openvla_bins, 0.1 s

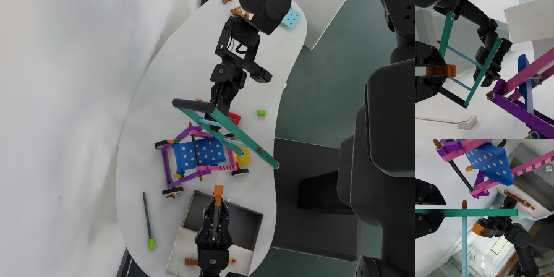R 14 -29 683, -32 95 -1, 55 17 -82, 12. L 23 157 667, 9 -99 -11, -99 -8 -7, 14. Camera 963, 0 -24 -97

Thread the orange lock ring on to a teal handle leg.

128 128 128 128 128 128 0 139 124 128 131 117 138 0
